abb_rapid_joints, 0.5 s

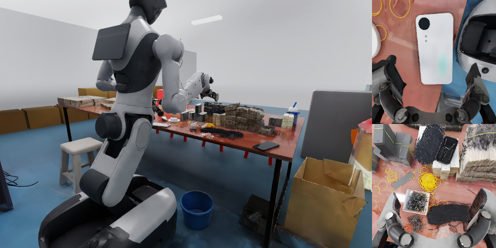R joints -89 -80 94 -125 -77 -4 64, 459 -250 238, 80 11 -59, 14 -99 1, 121. L joints 80 -44 -52 -111 65 -36 -46, 285 141 69, 14 -46 -88, -98 -21 -5, 108. Camera -735 -868 381, 79 56 -25, 58 -81 1
T_ROB_R: MoveAbsJ [-88.9,-79.9,93.6,-125.4,-77.5,-4.3,63.8], vmax, fine, tool0;
T_ROB_R: g_MoveTo 120.6;
T_ROB_L: MoveAbsJ [79.7,-44.1,-51.7,-110.7,65.0,-35.9,-45.7], vmax, fine, tool0;
T_ROB_L: g_MoveTo 107.5;

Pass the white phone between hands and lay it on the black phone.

T_ROB_L: MoveAbsJ [80.2,-44.9,-50.9,-108.4,67.7,-36.2,-43.1], vmax, fine, tool0;
T_ROB_L: g_MoveTo 98.5;
